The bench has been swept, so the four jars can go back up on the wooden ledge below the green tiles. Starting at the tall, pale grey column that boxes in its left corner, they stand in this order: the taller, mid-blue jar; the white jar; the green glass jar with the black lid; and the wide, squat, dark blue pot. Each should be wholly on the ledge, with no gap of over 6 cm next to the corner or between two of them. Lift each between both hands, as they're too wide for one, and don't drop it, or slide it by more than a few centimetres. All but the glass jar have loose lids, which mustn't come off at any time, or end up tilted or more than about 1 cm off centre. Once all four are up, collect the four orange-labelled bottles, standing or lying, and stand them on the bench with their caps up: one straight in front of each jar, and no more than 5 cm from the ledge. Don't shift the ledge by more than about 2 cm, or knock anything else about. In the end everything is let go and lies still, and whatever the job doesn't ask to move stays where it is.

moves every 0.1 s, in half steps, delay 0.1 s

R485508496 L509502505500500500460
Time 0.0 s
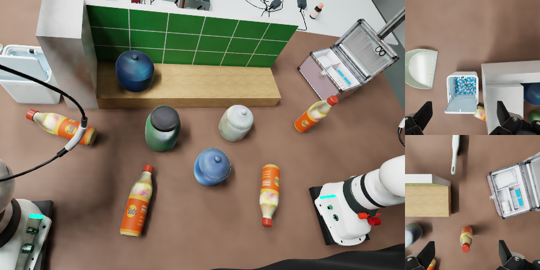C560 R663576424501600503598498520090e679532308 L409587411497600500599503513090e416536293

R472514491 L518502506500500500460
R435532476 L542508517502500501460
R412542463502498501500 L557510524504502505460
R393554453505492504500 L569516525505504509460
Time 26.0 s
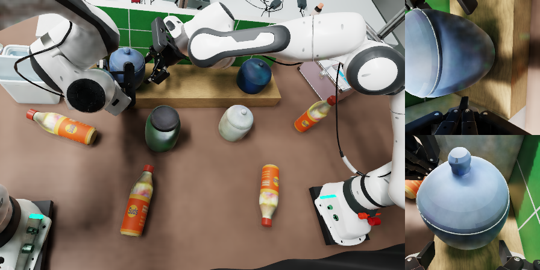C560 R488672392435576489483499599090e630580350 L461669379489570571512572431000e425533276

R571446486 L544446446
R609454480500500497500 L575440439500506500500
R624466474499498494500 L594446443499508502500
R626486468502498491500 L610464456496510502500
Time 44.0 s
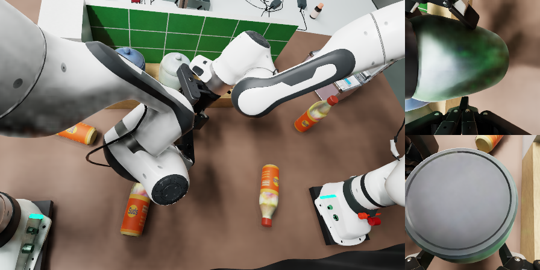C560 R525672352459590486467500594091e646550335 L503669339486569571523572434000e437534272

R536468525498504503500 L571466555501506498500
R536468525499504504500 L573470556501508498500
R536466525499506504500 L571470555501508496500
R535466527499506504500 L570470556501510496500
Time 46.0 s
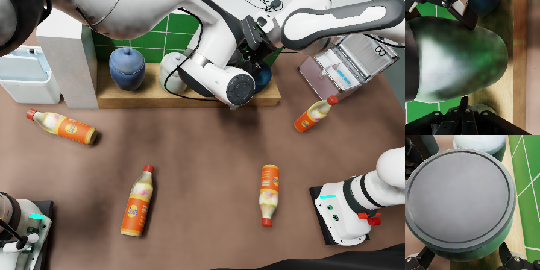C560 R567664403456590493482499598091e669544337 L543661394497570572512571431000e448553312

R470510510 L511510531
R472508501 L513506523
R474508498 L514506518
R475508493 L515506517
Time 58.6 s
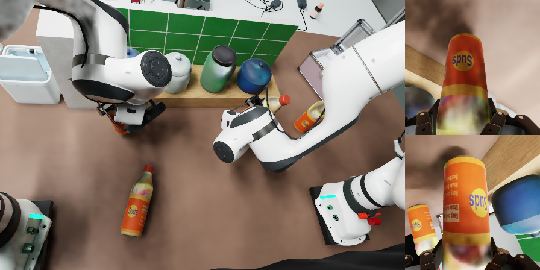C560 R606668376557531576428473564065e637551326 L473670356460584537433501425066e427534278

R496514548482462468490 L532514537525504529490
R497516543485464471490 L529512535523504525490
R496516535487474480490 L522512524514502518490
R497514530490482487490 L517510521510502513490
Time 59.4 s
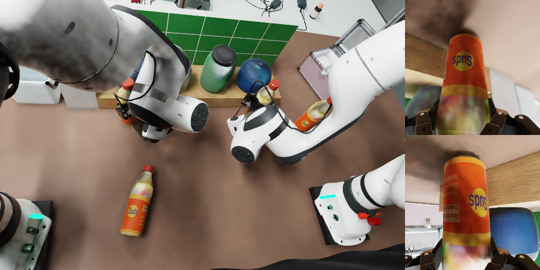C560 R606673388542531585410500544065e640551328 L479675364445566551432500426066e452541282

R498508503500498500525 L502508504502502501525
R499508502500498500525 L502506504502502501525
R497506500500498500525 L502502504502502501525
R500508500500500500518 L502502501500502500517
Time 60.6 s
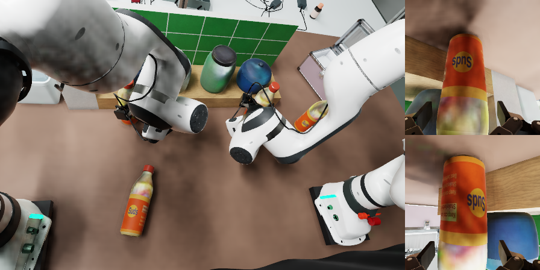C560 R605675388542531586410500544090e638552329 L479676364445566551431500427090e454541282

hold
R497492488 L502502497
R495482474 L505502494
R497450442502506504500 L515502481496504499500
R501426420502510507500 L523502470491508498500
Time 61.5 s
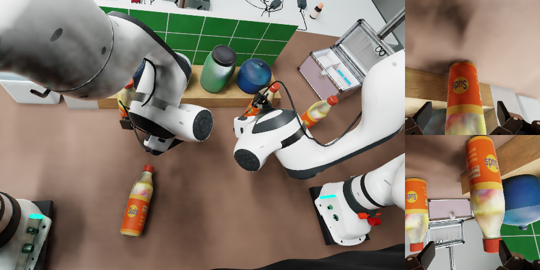C560 R612652367556535575425482564087e651539311 L489678349457578546419489443090e448538279

R585460492503552532478 L523506414468526493500
R582470502501552531489 L521504420472524494500
R577484511498552532500 L516502429476522495500
R575488517498552532500 L511502433479520494500
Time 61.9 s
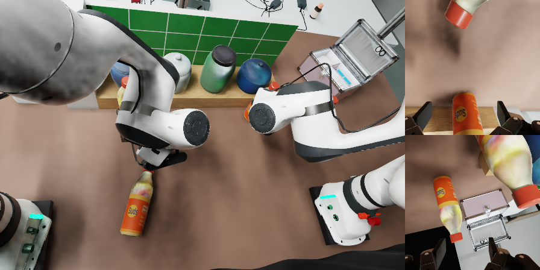C560 R629644368571550550462467586065e663534299 L495679332469588535409483462090e439535276

R571492519497550530500 L508500438479516494500
R565496520496550532500 L509500442479516494500
R557498521494552534500 L507500448481516495500
R554500521494552531500 L507502448482516497500
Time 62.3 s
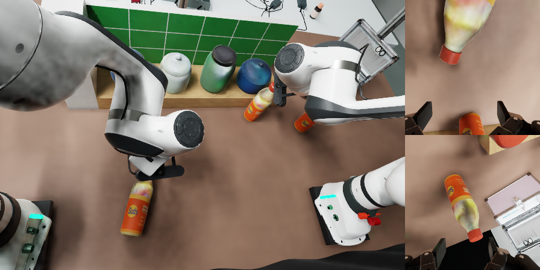C560 R644643373570570518511465593065e671532294 L497679319477594524404482478090e433533274

R547502518494550531500 L506500446482516497500
R544502519496550532500 L506498446481516495500
R541500516494552534500 L506498446479516494500
R537502514493552532500 L505500444479516494500
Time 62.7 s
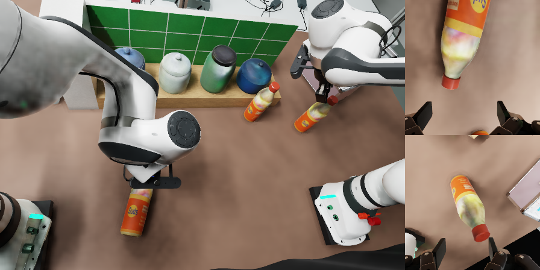C560 R654643377553584491553475581065e675532294 L499680309482597513402483493090e430533273

R533504513493550532500 L505500441478518496500
R531504512494550531500 L506500439478518496500
R530504510495548529500 L505498441478516496500
R528504509496544528500 L504500442478516496500
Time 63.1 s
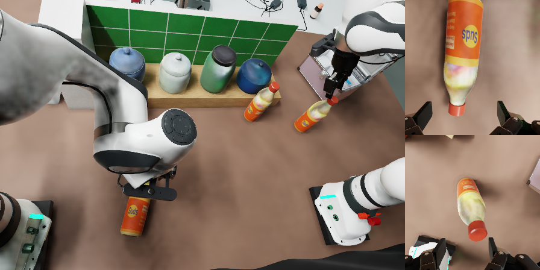C560 R660644380530592474580491559065e678532295 L500680298485599502401485506090e428532272

R521504506497530520500 L503498454484512495500e493498487
R513502503497518513500 L500498470490508497500e494498488
R501502498499506504500 L497498488
L496500495
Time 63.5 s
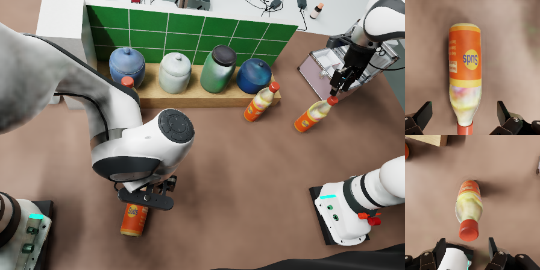C560 R664645381516594469589500545065e680532296 L501680291487599494402488514090e427532271

hold
hold
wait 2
R500506500 L498508499
R501512498 L498518499
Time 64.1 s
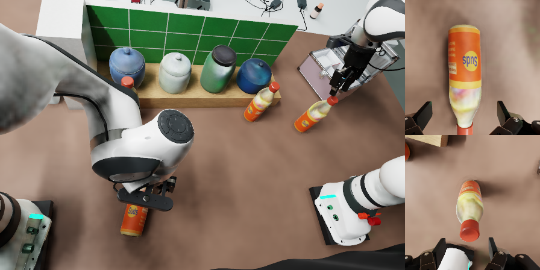C560 R663645381516594469589500546065e680532296 L501680291487599494402488514090e429532271

R504528498 L498548499
R506538499 L497570498
R507544498 L497580498
R508542493 L498574499
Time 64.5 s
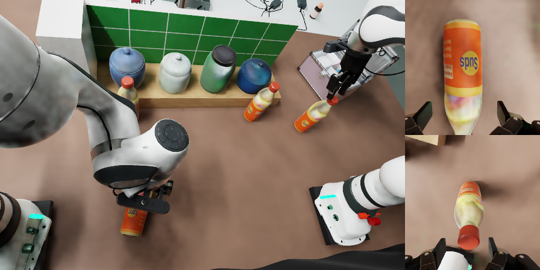C560 R664653380516594469589500546065e679532298 L499694291487599495402488514090e439535272

R505530494500500500460 L501550498500500500460
R504520495500500500460 L501534498500500500460
R500508500500500500460 L504512498500500500460
R502502501500502500460 L503504500498500499460
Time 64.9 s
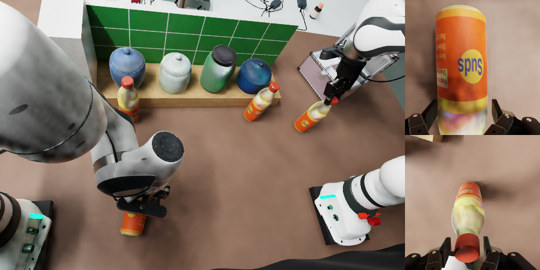C560 R665656379516594469589500546038e679532299 L499700291487599495402488513066e447537273

R502500501500502500460 L500502500500500500460
R502500501500500500465 L500502500500500500460
R500496500500500500465 L500496500500500500460
R500490500500500500465 L500490500500500500460
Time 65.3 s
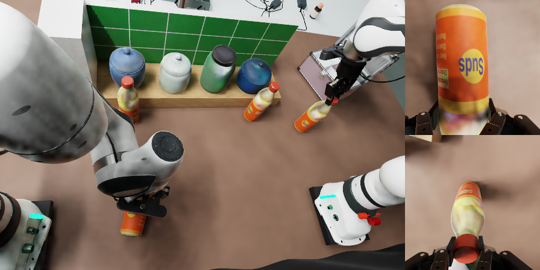C560 R665656379516594469589500546036e679532299 L499700291487599494402488513065e446537273

R500480500 L500474500
R500468500 L500460500
R500466500 L499456502
R498468499 L497462500
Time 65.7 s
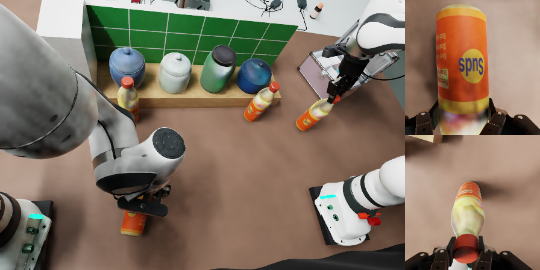C560 R665652379516594470589499546036e680532297 L500693291487599494402488513065e442535272

R498480499 L497476500
R498486499 L499484502
R498494499 L499492502
R498496499 L499496502
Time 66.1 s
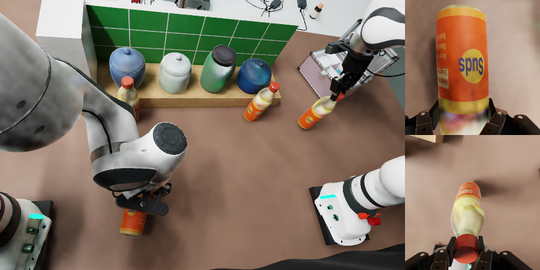C560 R665649379516594470589500546036e680532296 L499690290487599494402488513065e437534272

R498496499
R498496499
R498496499
hold
hold
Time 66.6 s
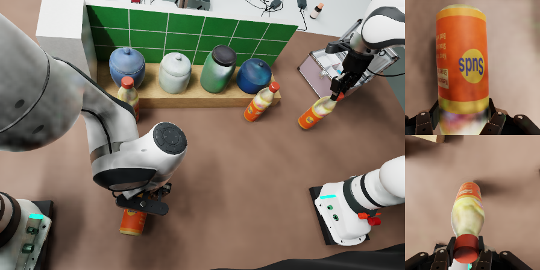C560 R665649379516594469589500546036e680532296 L499690290487599494402488513065e437534272

hold
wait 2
R490500497 L502498501
R481498495
R454498487 L501496506503500500490
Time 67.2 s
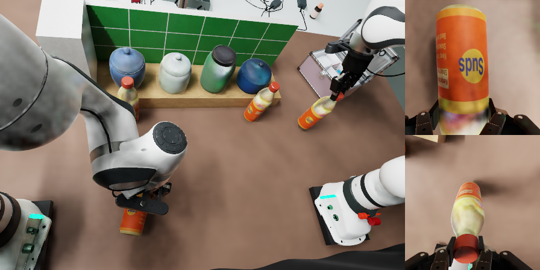C560 R662649378516594469589500546036e679532295 L499690291487599495402488513065e436534272

R436496481 L504496508
R412496470 L507488520508498499490
R401494464 L510482530513498500490
R397494456 L515470552527498498490
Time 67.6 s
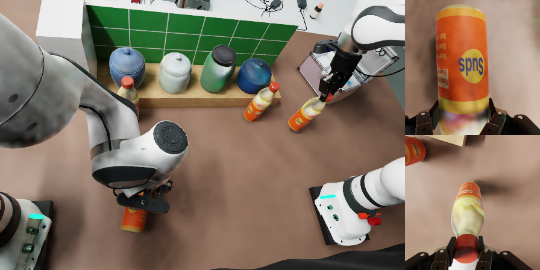C560 R643648371516594470589500546036e678532294 L501687296488599502401488511065e434533272

R397496454 L519462567535498497490
R405496452 L526454588548498497490
R410496456 L528450598555498497490
R411494465 L534452604559498495490
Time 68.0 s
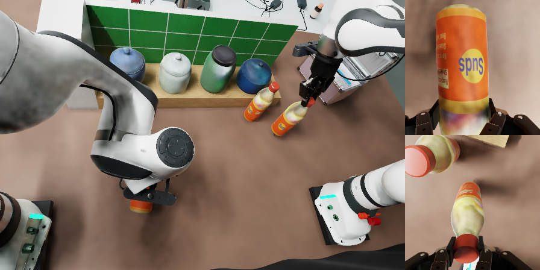C560 R626646362516594470589500546036e676532294 L505678312490595531401487506065e432533272

R408496472 L533458601559500492490
R398498485 L530466602558502494490
R391500494 L533470598556502493490
R391504510 L534474600556500493490
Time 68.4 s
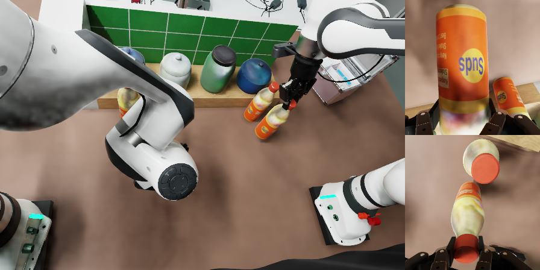C560 R605646358516594470589500546036e671533301 L511669333494574567400490501065e437534273

R396506521 L534480604556500493490
R414508533 L532494603558500494490
R424506537 L533504598558500494490
R424510543 L531516594558500494490
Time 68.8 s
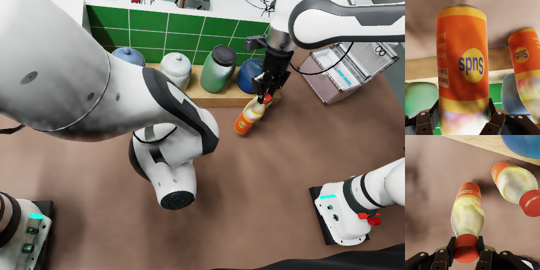C560 R584647364515594469589500546036e660538317 L517666358496535594400497497065e457544277

R415512548 L531522592555502494490e623586537
R413522547 L524526571540502498490e592576535
R420528545 L515526552524500498490
R442524533 L512512527510500500490
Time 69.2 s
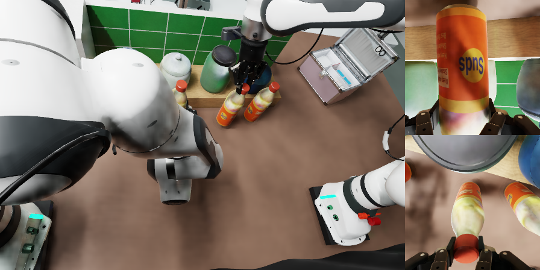C560 R569651372515594469589500546036e652544328 L521671371497511599400500497065e473554281

R458518526 L509506512
R483512515 L499514504
R494514511 L498516509
R501514506 L501520506
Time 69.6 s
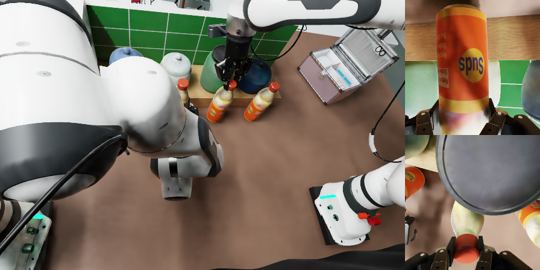C560 R563654375516594469589500546036e647550334 L521672373498509600400500498065e476558283

R498514506 L500518503
R499510504502500501540 L500514500500500500526
R499508504500500500540 L500510500500500500526
R500506503500500500540 L501508498500500500526
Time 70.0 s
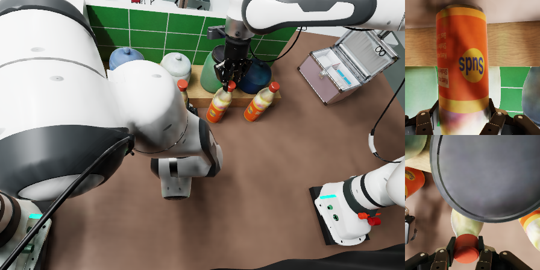C560 R563656376516594469589500546050e647550335 L522673374498508600400501498077e477559283

R500506503500500500540 L500508497499500502518
R500506503500500500535 L500510497499500502509
R500506503500500500525 L500510497
R499506502500500500515 L500510497
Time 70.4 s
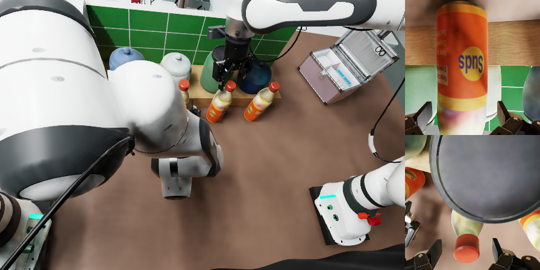C560 R563656376516594469589500546087e647550335 L522674374498508600400500498090e477559283

R499506502500500500506 L500508497
R499504502
hold
hold
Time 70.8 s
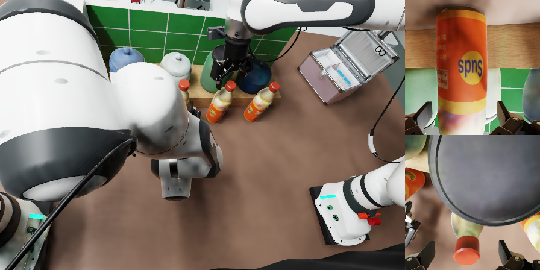C560 R563656376516594469589500546090e647550335 L522674373498508600400500498090e477559283

hold
R500492500 L500492490
R501482498 L501484478
R502452494 L502460451
R503432487 L500442432
R504414475 L498420418
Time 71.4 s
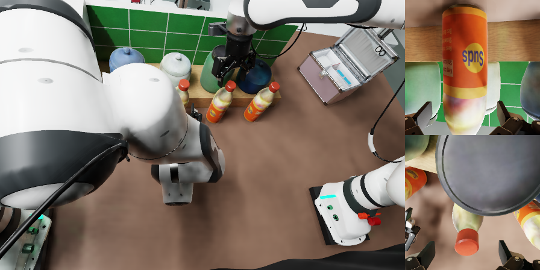C560 R563648375516594470589500546090e648548333 L523668365498509600400500498090e473555279

R507414468 L495412415
R508424460 L494414425
R508434460 L494424435
R505460471 L493450460
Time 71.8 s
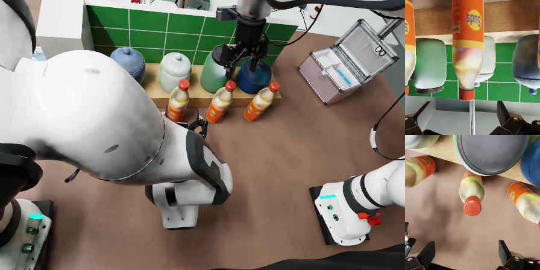C560 R564631368516594470589500546090e652543327 L523650348498509600400500498090e462544272

R505476481 L494468475
R502494491 L495488491
R502498494 L497494498
hold
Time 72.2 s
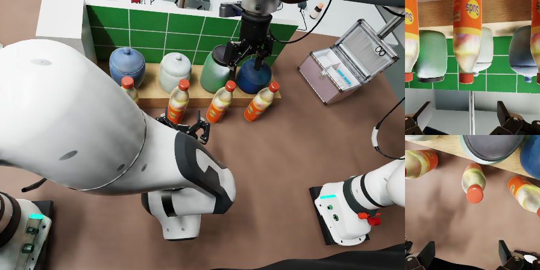C560 R565629366516594469589500546090e653542325 L522647346498509600400500498090e458542270

hold
hold
hold
hold
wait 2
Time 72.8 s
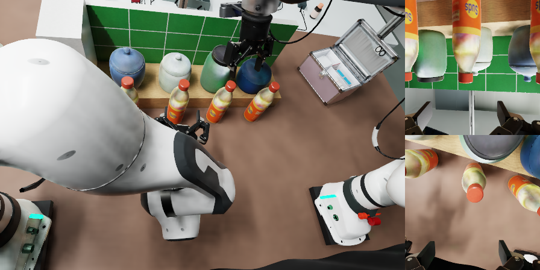C560 R565629366516594469589500546090e653542324 L522647346497508600400500497090e458542270

hold
hold
hold
hold
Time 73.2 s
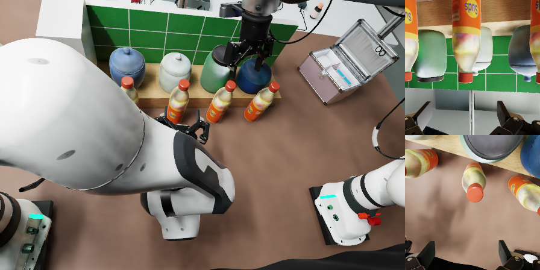C560 R565629366516594469589500546090e653542324 L522647346498508600400500498090e458542270

hold
hold
hold
hold
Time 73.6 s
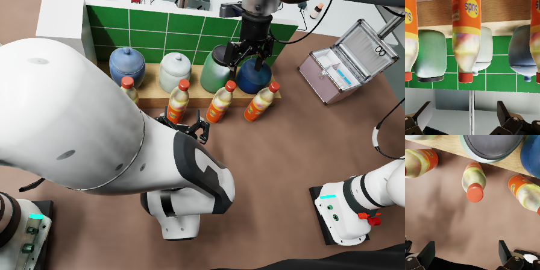C560 R565629366516594469589500546090e653542324 L522647346498508600400500498090e458542270

hold
hold
hold
hold
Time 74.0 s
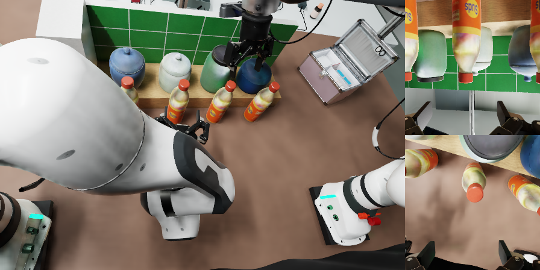C560 R565629366516594469589500546090e653542324 L522647346498508600400500498090e458542270

done
